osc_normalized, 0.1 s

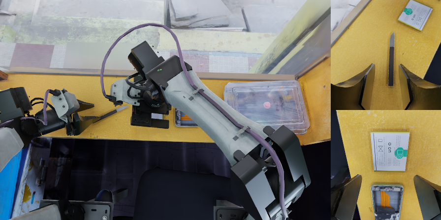R 307 29 55, -5 32 -94, 100 2 -5, 86. L 295 217 57, 48 -79 -38, -86 -52 1, 39. Camera 130 -2 703, 27 1 -96, 3 -100 0

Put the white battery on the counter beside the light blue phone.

[0.002, -0.025, 0.030, 0.000, 0.000, 0.000, -1.00, 0.003, 0.012, 0.028, -0.001, 0.002, 0.004, 0.07]
